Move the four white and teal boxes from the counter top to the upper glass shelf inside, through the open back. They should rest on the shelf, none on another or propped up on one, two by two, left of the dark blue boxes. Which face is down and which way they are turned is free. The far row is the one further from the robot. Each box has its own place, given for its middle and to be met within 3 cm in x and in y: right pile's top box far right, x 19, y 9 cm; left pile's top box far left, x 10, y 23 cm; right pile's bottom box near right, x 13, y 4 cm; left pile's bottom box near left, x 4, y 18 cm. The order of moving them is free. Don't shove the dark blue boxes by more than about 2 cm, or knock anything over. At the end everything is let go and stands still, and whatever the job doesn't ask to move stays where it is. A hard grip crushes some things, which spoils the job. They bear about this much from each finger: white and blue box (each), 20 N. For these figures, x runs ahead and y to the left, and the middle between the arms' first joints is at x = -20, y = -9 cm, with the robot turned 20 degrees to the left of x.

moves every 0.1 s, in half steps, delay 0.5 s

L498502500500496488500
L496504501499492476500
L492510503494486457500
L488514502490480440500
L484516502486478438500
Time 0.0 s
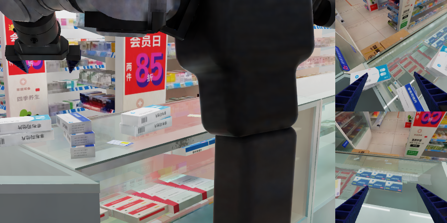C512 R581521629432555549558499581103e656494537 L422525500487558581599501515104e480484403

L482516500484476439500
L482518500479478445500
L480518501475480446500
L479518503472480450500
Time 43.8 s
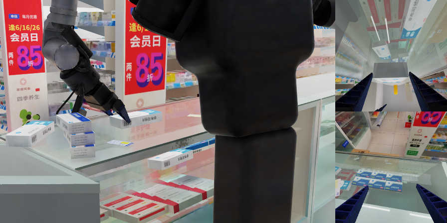C512 R581521629432555549558499581103e656494537 L461569544547577543433500574081e442452505

L500500500500500500489
L500500500500500500491
L500500500500500500492
L500500500500500500494
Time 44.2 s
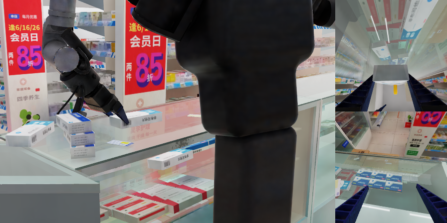C512 R581521629432555549558499581103e656494537 L461570544547577543433500574065e441453503

L498482498500500500504
L499462494
L500428472500502500500
L499404449498504502500e532414440
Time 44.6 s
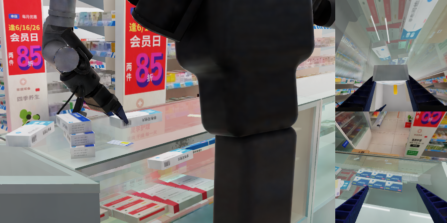C512 R581521629432555549558499581103e656494537 L461570544547577543433500574061e441453503

L497412417e531416419
L500428393
L509458372500496500500
L513480367500492498500
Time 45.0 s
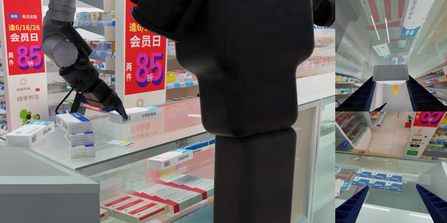C512 R581521629432555549558499581103e656494537 L461564543548577542434500575061e443448501

L526502364501486494500
L531514367503484494500
L543526370503484494500
L551534375503482494500
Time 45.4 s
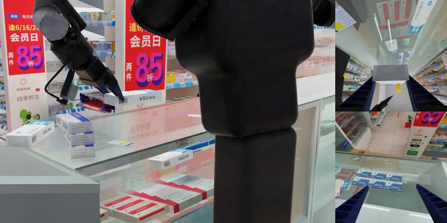C512 R581521629432555549558499581103e656494537 L461548524547578541435500576061e448435487

L561546385501480496500e453562427
L569554388498478498500e456576420
L578562397496474497500
L579568403496470497500
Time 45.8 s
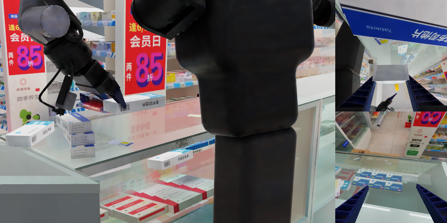C512 R581521629432555549558499581103e656494537 L466549496546577545430499572061e446435473

L577580419494462499500
L572590429492456501500
L552594458492444499500
L529594480492436499500
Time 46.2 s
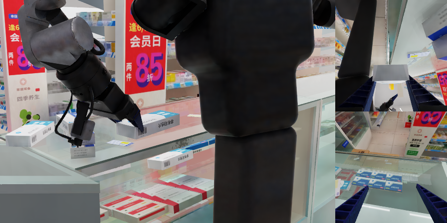C512 R581521629432555549558499581103e656494537 L478559473540575552422499562061e438448455

L500578512494432501500
L480562532494430501500e566564442
L459546553496428499500e558548455
L447536566496428497500
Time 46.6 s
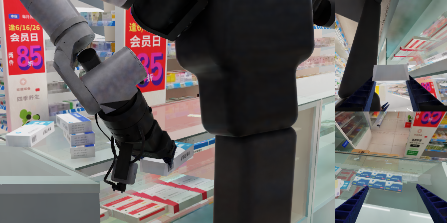C512 R581521629432555549558499581103e656494537 L492577459523577559407500537061e439471431

L439528579498434498500
L436524586500438498500
L439518581502454500500
L448516572502468500500e528550502
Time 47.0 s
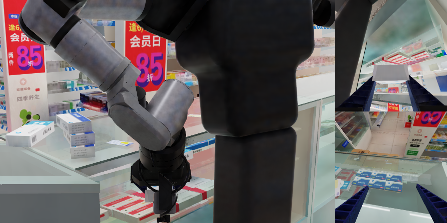C512 R581521629432555549558499581103e656494537 L491593461493581559401500487061e451490416

L464512548500480500500e522534501
L477506533502488500500
L490504513
L495500505
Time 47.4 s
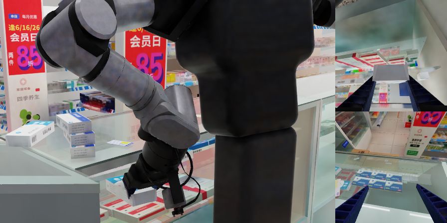C512 R581521629432555549558499581103e656494537 L479599476469583547417500444061e460501413

hold
hold
hold
hold
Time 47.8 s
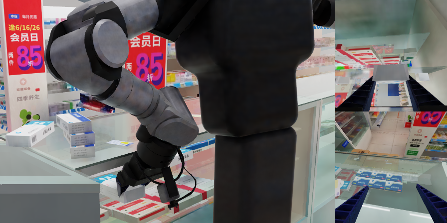C512 R581521629432555549558499581103e656494537 L472602484463582543425501434061e463508413

L500502498500500500515
L500502498500500500515
L500500500503500504510
L500498500509500507500
L503498496520498517500
L500498498529500526500
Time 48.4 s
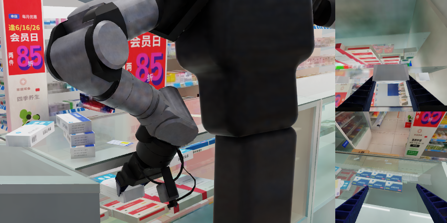C512 R581521629432555549558499581103e656494537 L472602485463582543425501434063e463508413

L505502493534500533500
L503500494539500539500
L505502493536502535500e579556510
L503502496532502532500e574552518
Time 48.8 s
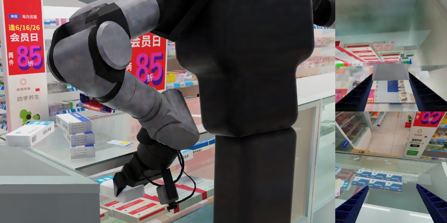C512 R581521629432555549558499581103e656494537 L471601485458577548425501433075e466510413

L499502494521500523494
L502504498512502514494
L502500500507502507488
L504500503502502502488e520500499
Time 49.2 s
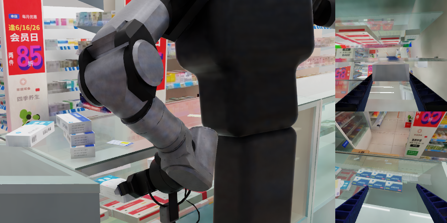C512 R581521629432555549558499581103e656494537 L471600486443550565426502433075e478518412

L504498503500500500488e517496494
L502498498500498500489
L504500501502500500491
L506500501502502500492
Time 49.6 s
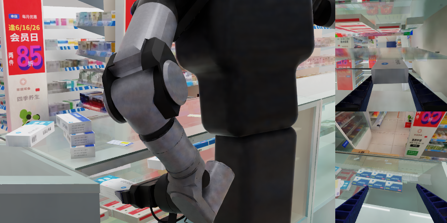C512 R581521629432555549558499581103e656494537 L471600485437531571426501433068e488525415

L504498503500502500494
L502500502500500500504
hold
hold
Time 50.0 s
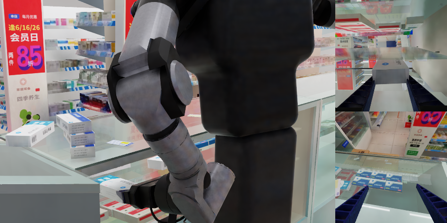C512 R581521629432555549558499581103e656494537 L471600485437531571426500433061e489525415

hold
hold
L509498507500508500500
L518496514500514498500
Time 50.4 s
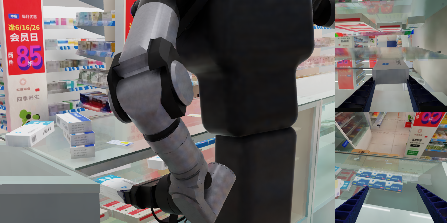C512 R581521629432555549558499581103e656494537 L471600485437531571425501434061e490525415

L539494527503528496500
L555490539504538497500e481488493
L563492543504546497500e470488496
L563492541504550497500
L561494540504554497500
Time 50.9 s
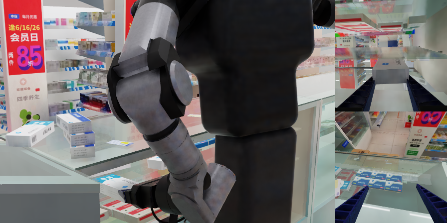C512 R581521629432555549558499581103e656494537 L472600486438530572424500435061e489525415

L561496540505552495500
L559498546505548495500
L558498552504544497500
L552500563506538497500
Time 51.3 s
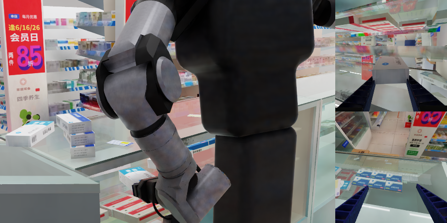C512 R581521629432555549558499581103e656494537 L484598494464529588408504461061e483523415

L551502573506532497500
L543500574506522497500
L537500569506516497500
L524500551504506499500
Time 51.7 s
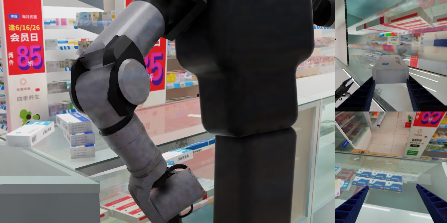C512 R581521629432555549558499581103e656494537 L496598503499527596400508496061e471524419

L511502538502496500500
L502504534500484502500
L495502536500478502500
L495502538498474500500
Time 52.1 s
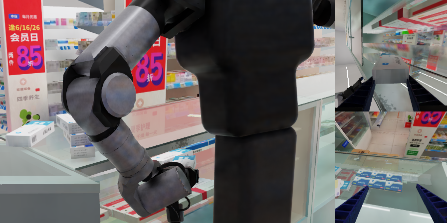C512 R581521629432555549558499581103e656494537 L506598517519523595402510517061e465529427

L493504541498470502500
L496500532498478500500
L495502520498486500500
L497502510498492500500
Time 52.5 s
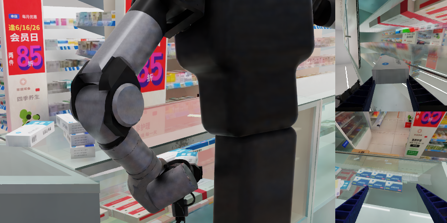C512 R581521629432555549558499581103e656494537 L508599524515522596401509514061e468533429

hold
hold
hold
hold
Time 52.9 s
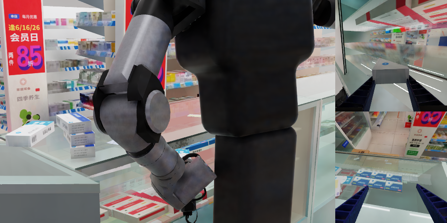C512 R581521629432555549558499581103e656494537 L507599532497524597400508495061e480537429

L495500505500498500500
L488500513500496502500
L476502527500492502500
L469504536500488500500
L474504531500490500500
L481504520500494502500
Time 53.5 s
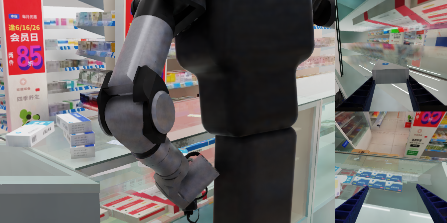C512 R581521629432555549558499581103e656494537 L506600533495524597401508492061e482538429

L493502505
L500500498
L513500490500504500500
L526498485500510498500
